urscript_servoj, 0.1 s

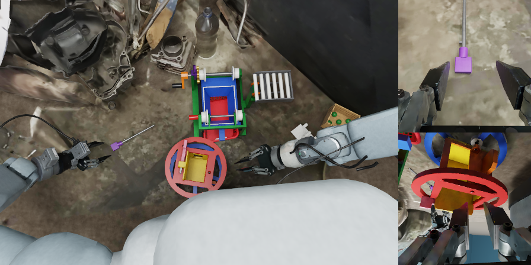R joints 19 39 -124 107 -153 -20 -3, 206 -83 200, -4 76 -64, -97 -17 -14, 19. L joints 23 -27 81 -58 -54 -38 29, 319 363 70, 30 -65 -70, -90 -44 2, 52. Camera 104 48 1194, 22 -2 -98, -9 -100 0
servoj([0.3265, 0.6834, -2.1597, 1.8668, -2.6700, -0.3554, -0.0514]) # right
rq_move(208) # right
servoj([0.3971, -0.4773, 1.4212, -1.0063, -0.9507, -0.6568, 0.5114]) # left
rq_move(125) # left

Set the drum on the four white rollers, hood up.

servoj([0.1665, 0.6925, -2.1617, 1.7993, -2.6564, -0.4463, -0.2090]) # right
rq_move(209) # right
servoj([0.4511, -0.5718, 1.4111, -0.7996, -1.0016, -0.7557, 0.5939]) # left
rq_move(124) # left
